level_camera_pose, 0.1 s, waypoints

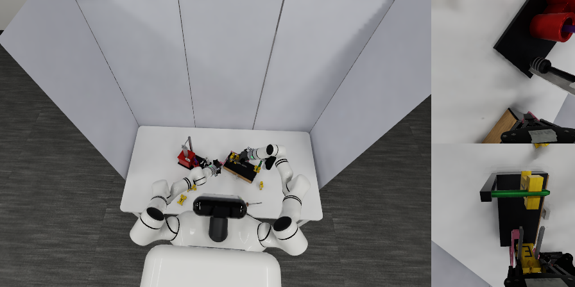R 133 1309 625, -46 84 28, -51 0 -86, 36. L 26 1398 619, 33 77 55, -25 -49 84, 0. Camera 1458, 0 88 48, 100 0 0
R533827406454584528449500414036 L507849405533577555475451584000

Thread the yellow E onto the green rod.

R543828401455585527448499415024 L506849405533577554475452584000
